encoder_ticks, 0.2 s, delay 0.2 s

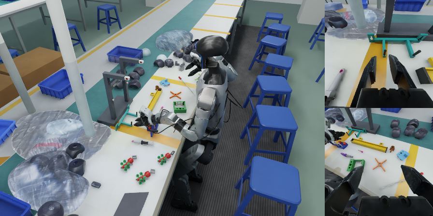R joints 29 -38 -70 -46 34 69 67, 160 -283 176, 74 32 -60, 35 -93 -6, 82. L joints -13 11 -12 -15 -18 40 25, 364 124 44, 92 5 -40, 5 -100 0, 24. Camera -34 966 893, 22 -75 -63, -96 -28 0
2373,1611,1256,1519,2436,2834,2814,82,1900,2171,1917,1876,1839,2498,2328,24

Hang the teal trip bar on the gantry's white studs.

2373,1611,1256,1519,2436,2834,2814,82,1900,2169,1908,1864,1837,2500,2328,24
